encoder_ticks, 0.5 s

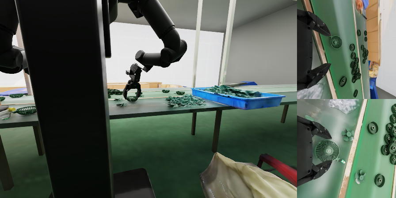R joints 11 -33 11 -122 -55 71 -28, 334 -213 23, 39 13 -91, 29 -96 -1, 92. L joints 10 12 16 -116 -6 48 -37, 466 328 109, 75 -23 -62, -27 -96 3, 108. Camera -598 -123 212, 95 -23 -20, -24 -97 0
2172,1674,2168,656,1421,2853,1726,92,2160,2182,2225,732,1976,2597,1627,108

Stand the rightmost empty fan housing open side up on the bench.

2168,1661,2182,666,1418,2836,1724,108,2160,2182,2225,732,1976,2597,1627,108
